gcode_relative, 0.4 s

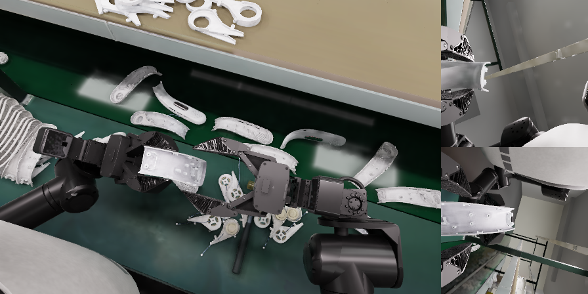R 265 -107 338, -11 99 0, 96 11 27, 71. L 250 -85 381, -4 -81 58, -96 -12 -24, 42. Camera 146 -204 759, 38 13 -91, 33 -95 0

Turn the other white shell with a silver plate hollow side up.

T1 G91 G1 X-0.6 Y1.5 Z-1.1 A0.0 B0.2 C0.0 S36.0
T2 G91 G1 X0.1 Y0.6 Z-0.1 A-0.1 B0.1 C0.1 S30.5
